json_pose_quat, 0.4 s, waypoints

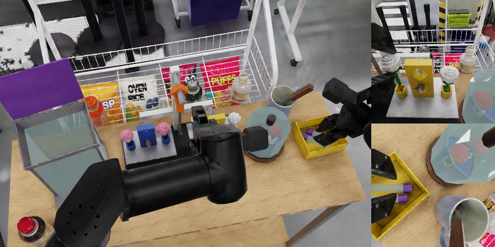R 569 -387 129, 21 30 -93, 82 -58 -1, 26. L 617 -36 232, 73 -1 -68, -68 -1 -73, 34. Camera 152 77 1088, 47 -8 -88, -17 -99 0
{"right": {"position": [0.569, -0.387, 0.129], "rotation": [0.089, -0.873, -0.450, -0.165], "gripper": 0.026}, "left": {"position": [0.617, -0.036, 0.232], "rotation": [0.280, -0.649, 0.647, -0.286], "gripper": 0.034}}

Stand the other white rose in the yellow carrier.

{"right": {"position": [0.567, -0.385, 0.163], "rotation": [0.087, -0.871, -0.453, -0.169]}, "left": {"position": [0.615, -0.036, 0.216], "rotation": [0.278, -0.651, 0.647, -0.284], "gripper": 0.032}}
